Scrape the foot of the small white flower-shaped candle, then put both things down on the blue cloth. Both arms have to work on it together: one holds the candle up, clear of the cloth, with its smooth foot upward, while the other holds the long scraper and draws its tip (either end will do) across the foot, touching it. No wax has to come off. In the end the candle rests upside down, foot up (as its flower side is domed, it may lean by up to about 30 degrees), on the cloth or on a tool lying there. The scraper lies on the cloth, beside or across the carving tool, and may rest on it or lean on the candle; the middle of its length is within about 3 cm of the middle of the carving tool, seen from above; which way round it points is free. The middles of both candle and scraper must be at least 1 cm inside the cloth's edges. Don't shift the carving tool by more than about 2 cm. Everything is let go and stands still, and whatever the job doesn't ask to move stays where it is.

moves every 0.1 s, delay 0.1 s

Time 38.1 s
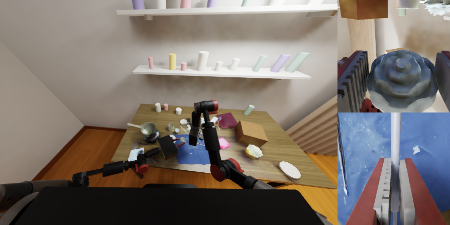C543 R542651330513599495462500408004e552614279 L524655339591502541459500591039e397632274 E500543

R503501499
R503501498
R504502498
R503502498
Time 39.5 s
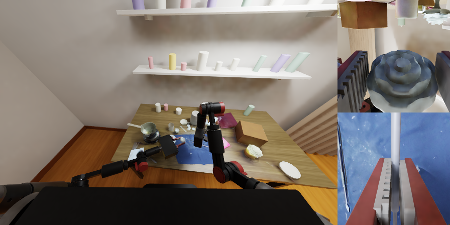C543 R549651328513599495462500407005e556617278 L524657339591510541459500591039e398633271 E500543

R501506504 L500504500498500503490
R499510508501500502496 L500506500497500505490
R499509507 L500506499498500504490
R499508507 L500505499498500504490
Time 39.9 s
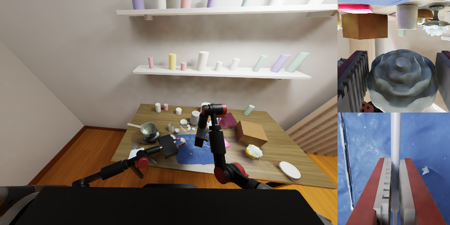C543 R550654331510599497463501407005e558618277 L524658339590517540459500591039e400635267 E500543

R499510509500500502496 L500506500497500506490e520510478
R499508508 L500505500498500504490e519508480
R499508507501500502496 L500505500497500503490
R499510509 L500506499497500505490
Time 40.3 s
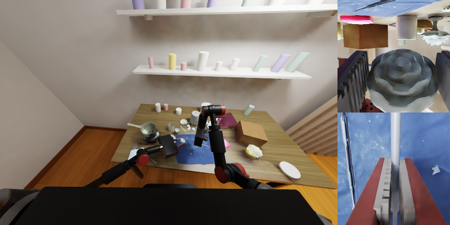C543 R549658334508600497463500407005e558619278 L524660339589525539460500591039e406638260 E500543

R499508508501500501496 L500504499498500505490
R499509507501500502496 L500505499498500504490
R499510508 L500506500498500505490
R499508507501500502496 L500505500498500505490e518502489
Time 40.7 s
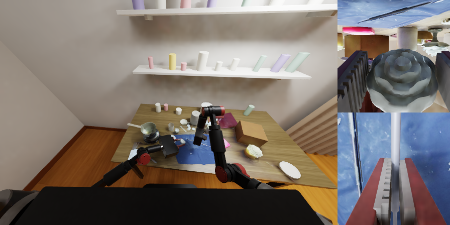C543 R549662337505600498464500407005e559619278 L524663339587532538460500591039e411639258 E500543

R498508508 L500504500498500504490e520502488
R499510508500500502496 L501506499497500505490
R499509507 L500506499498500505490
R500509506501500501496 L500505500498500504490
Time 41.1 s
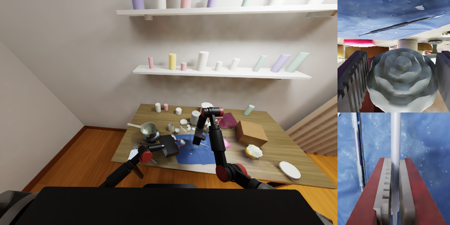C543 R548666340502600499464500407005e560619278 L524665339584540537460500592039e418639255 E500543

R499509505 L500506500498500504490
R499509505 L500505500498500504490e517499492
R500507503500500501496 L500504499499500503490e518499491
R500506502 L500504499499500502490
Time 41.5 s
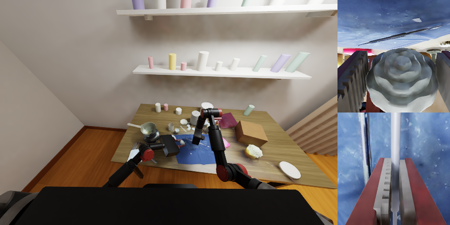C543 R548669343501600500465500407005e561619279 L524666339581546536459500591039e422638254 E500543

R500507501 L500506499498500503490
R500507500 L500505500498500503490
R500507501 L500505500
R500506501 L500505500499500502490e512498494
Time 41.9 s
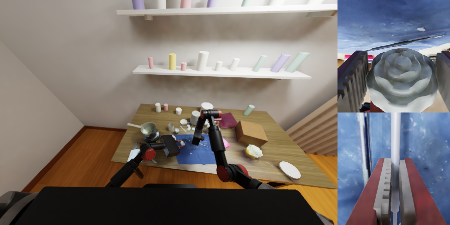C543 R548672343501600500465500406005e561619278 L524668338580549535460500592039e425638253 E500543

R500504500 L500503500e514498493
R500504500 L501502500
R500504500 L500505499
R500504501 L500505499
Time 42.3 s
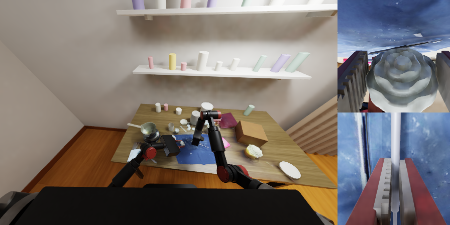C543 R548674343501600500465500406005e561620278 L524669339579551535459500591039e428637252 E500543

R500504501 L500506500
R500504500 L500506500500500501490
R500504500 L500505500
R500504500 L500505500
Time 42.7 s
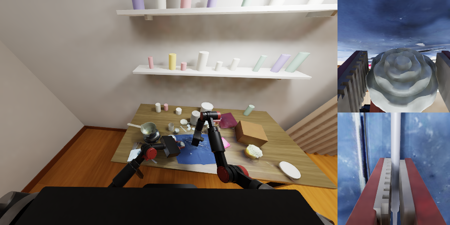C543 R548675343501600500465500406005e561620278 L525672338579551534460501591039e428637252 E500543

R500504500 L500505500
R500504500 L499505500
R500503500 L499505499
L500503499
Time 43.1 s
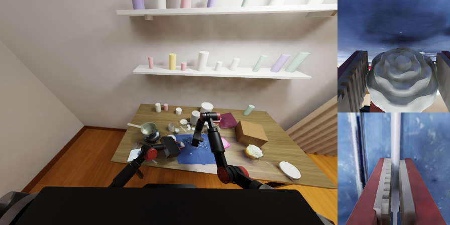C543 R548677343501600500465500406005e562620277 L525673338578552535459500591039e428637252 E500543

Le505499498
hold
hold
hold
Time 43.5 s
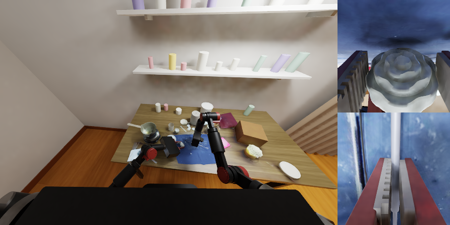C543 R548677343501600500465500406005e562621277 L524674339578551535459500591039e429637251 E500543

hold
L500502500
L500503500
L500504500
L500504500
